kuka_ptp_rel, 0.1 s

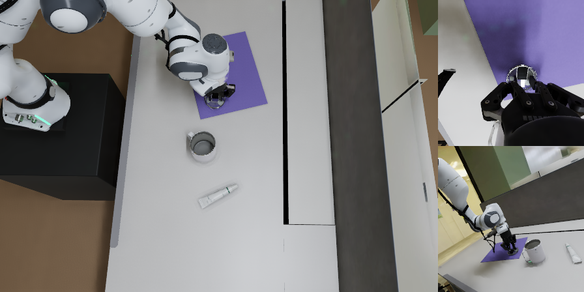R joints 14 43 -5 -117 5 159 96, 569 79 18, 0 0 -100, 100 -4 0, 40. Camera 591 -474 1210, -1 29 -96, 100 1 0

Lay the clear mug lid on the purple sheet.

PTP_REL {A1 0.23, A2 -3.70, A3 -0.75, A4 -1.35, A5 -0.20, A6 -2.36, A7 -0.40}
GRIP(38.9)
